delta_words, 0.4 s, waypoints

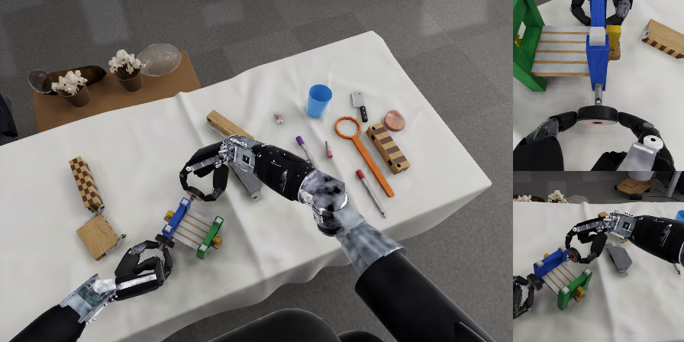R -139 723 308, -43 72 -54, -88 -21 43, 45, tips 28 7 146, 17 74 142, 2 26 75, -14 30 76, -32 34 79. L -204 726 177, 37 34 87, 87 21 -45, 13, tips -15 30 138, -5 67 135, 6 33 70, 22 35 69, 39 39 69. Camera 764, 1 89 45, 100 -1 0

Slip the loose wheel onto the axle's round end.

R left 2 near 5 tipaway 0 close 45t500500500i500500500 L right 0 close 13t500499500i500500500r500500500
